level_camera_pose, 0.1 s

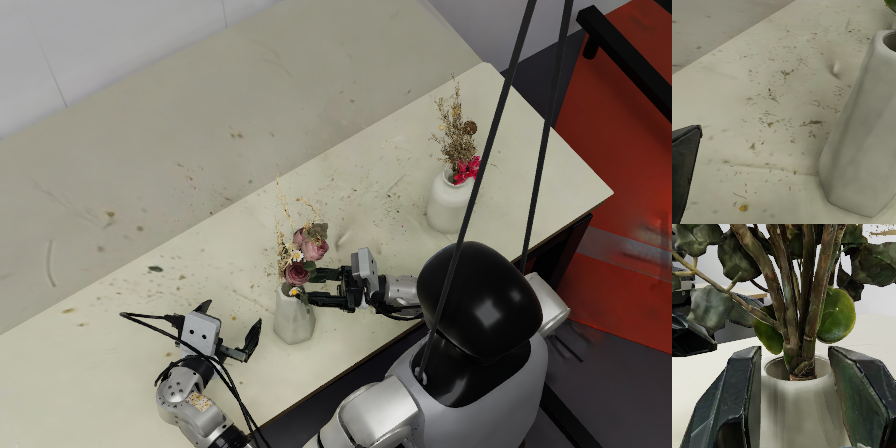R -52 1191 600, -98 -21 -4, -5 5 100, 28. L -159 1202 556, 39 21 90, 92 -4 -39, 82. Camera 1341, 0 86 51, 100 0 0
R487798400402479496495505600028 L460800389539521590592496461082

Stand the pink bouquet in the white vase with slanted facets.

R491798400402478496495505600028
